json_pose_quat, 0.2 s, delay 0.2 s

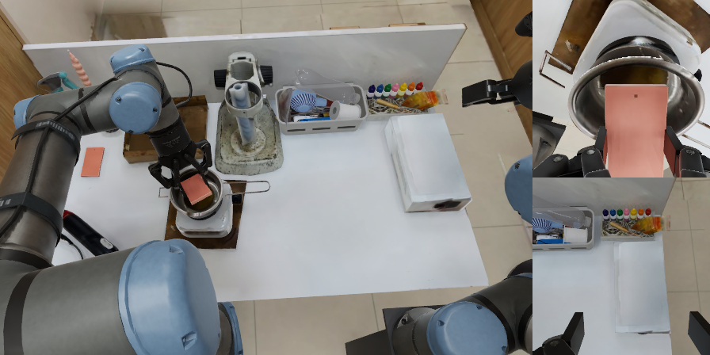R 369 -363 401, 45 1 -89, -1 -100 -2, 87. L 347 197 162, -44 -23 -87, 47 -88 0, 49. Camera -31 48 954, 44 -2 -90, -6 -100 -1
{"right": {"position": [0.369, -0.363, 0.401], "rotation": [0.007, -0.973, 0.004, -0.229], "gripper": 0.087}, "left": {"position": [0.347, 0.197, 0.162], "rotation": [0.059, 0.939, 0.233, -0.247], "gripper": 0.049}}

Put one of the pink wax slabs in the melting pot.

{"left": {"position": [0.347, 0.197, 0.149], "rotation": [0.063, 0.939, 0.235, -0.244], "gripper": 0.033}}
